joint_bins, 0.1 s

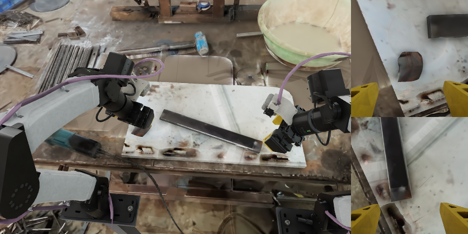R joints 10 65 37 -39 -27 -47, 221 -173 103, 26 51 -82, 89 -46 0, 68. L joints -14 69 45 -45 2 5, 248 223 103, 32 -12 -94, -33 -94 0, 74. Camera -163 18 703, 57 11 -82, 10 -99 -7

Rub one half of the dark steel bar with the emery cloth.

129 129 126 131 127 127 182 127 128 127 130 128 127 199
